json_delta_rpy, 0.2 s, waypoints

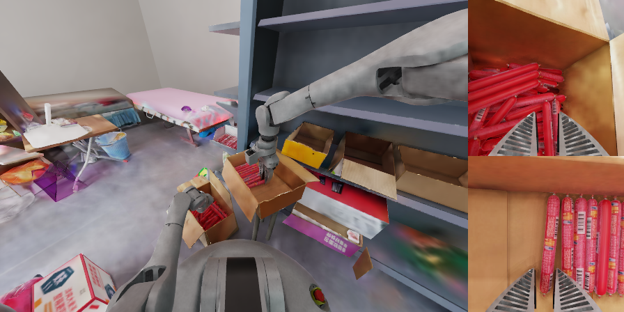R 545 -130 485, 7 -9 -99, 91 41 2, 25. L 591 180 221, 52 -3 -86, 60 -70 39, 28. Base. Camera 38 24 987, 81 0 -58, 0 -100 0

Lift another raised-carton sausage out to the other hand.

{"right": {"position": {"x": -1.2, "y": 0.6, "z": -8.0}, "rotation": {"roll": 0.4, "pitch": 0.4, "yaw": -0.1}, "grip": 0.20}, "left": {"position": {"x": -9.6, "y": 5.8, "z": 42.9}}, "base": {"forward": -0.3, "left": 0.0, "turn_left": 0.0}}
